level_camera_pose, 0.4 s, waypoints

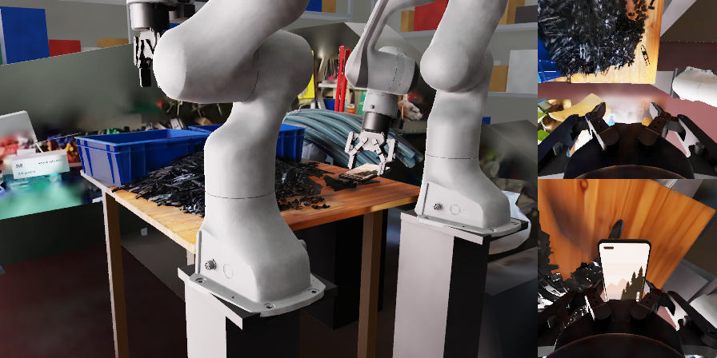R 268 275 1301, -20 97 -14, 78 8 -62, 77. L -237 33 1014, 1 100 0, 58 -1 -81, 85. Camera 337, 0 23 97, 100 0 0
R567569575480597486578508438077 L441508503501600500558499419085

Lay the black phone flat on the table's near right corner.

R580570579477596486557502418037
